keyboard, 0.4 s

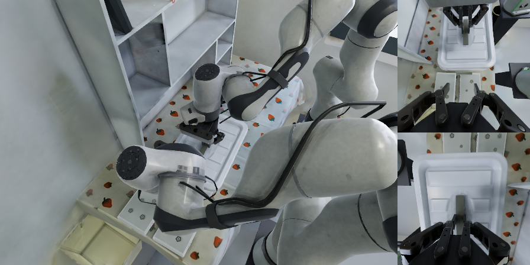R 30 798 548, 1 100 0, -89 0 45, 23. L -83 747 348, 15 94 30, 89 0 -46, 69. Camera 989, 0 80 60, 100 0 0

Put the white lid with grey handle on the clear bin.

R> f1 x23
